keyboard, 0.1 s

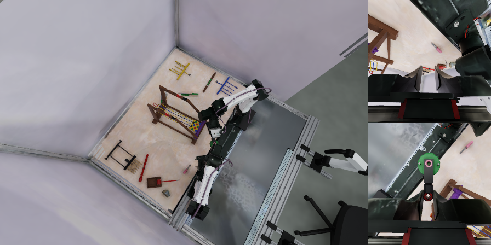R 195 1138 258, 9 71 -70, -99 1 -11, 25. L 92 1147 68, -17 98 7, 10 8 -99, 33. Camera 1298, 1 96 28, 100 -1 0

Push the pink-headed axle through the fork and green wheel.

R> x25 L> a3 f2 s2 q4 x1
